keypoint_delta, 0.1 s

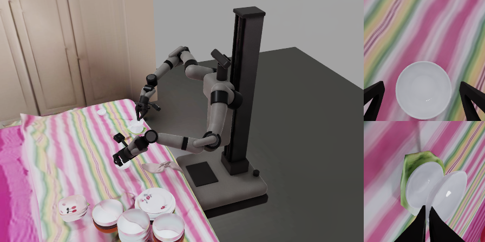R -252 1191 1761, -25 74 -62, -24 -67 -70, 4. L -304 1196 1414, -50 75 43, 65 0 76, 88. Base. Camera 1258, 0 56 83, 100 0 0

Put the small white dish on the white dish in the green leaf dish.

R506519500490497500493503506 L501511502503498504498500497 B500500500
